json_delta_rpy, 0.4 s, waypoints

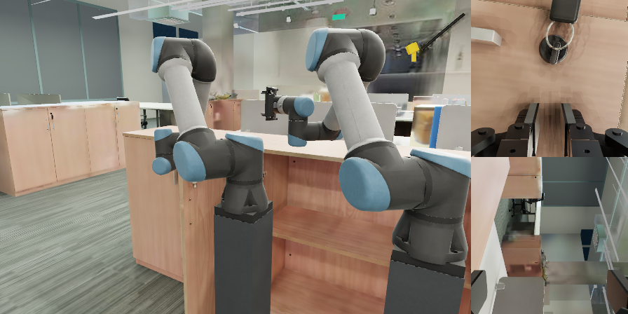R 478 430 603, 49 87 0, 0 0 100, 85. L 376 801 333, 95 30 -6, 2 15 99, 17. Camera -803 -215 678, 83 51 -22, 53 -85 0

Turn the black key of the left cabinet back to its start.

{"right": {"position": {"x": -0.1, "y": 0.2, "z": -0.1}, "rotation": {"roll": -0.1, "pitch": 0.0, "yaw": 0.1}}, "left": {"position": {"x": 16.2, "y": 2.3, "z": -1.0}, "rotation": {"roll": 8.2, "pitch": -0.6, "yaw": -2.4}}}
